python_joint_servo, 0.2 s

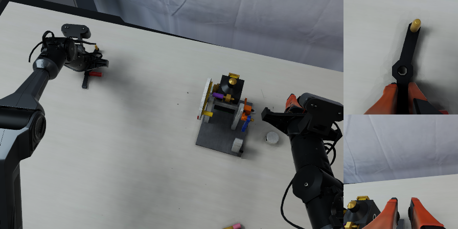R joints 12 87 -54 37 -5 -21, 448 -210 266, 92 13 -38, 4 -97 -22, 14. L joints 15 142 -113 -4 45 4, 568 367 17, 39 2 -92, 12 -99 3, 12. Camera 68 -32 895, 41 10 -91, 25 -97 0
right.servo_j([0.217, 1.515, -0.946, 0.639, -0.090, -0.365])
right.gripper.move(0.014)
left.servo_j([0.255, 2.482, -1.966, -0.077, 0.779, 0.065])
left.gripper.move(0.012)

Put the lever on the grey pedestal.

right.gripper.move(0.012)
left.servo_j([0.255, 2.454, -1.997, -0.073, 0.843, 0.060])
left.gripper.move(0.000)
